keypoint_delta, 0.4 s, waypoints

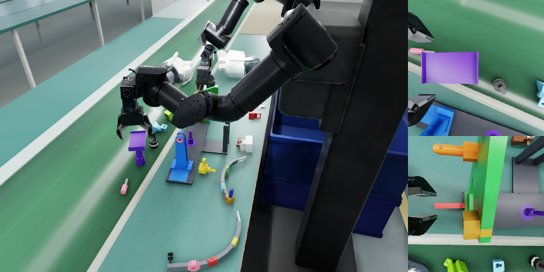R 4 694 1310, -4 96 -26, -99 0 16, 32. L -254 650 916, 0 100 0, 99 0 13, 84. Camera 788, 0 57 82, 100 0 0

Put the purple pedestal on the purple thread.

R500500500504500499496500501 L501551499505500502496500503
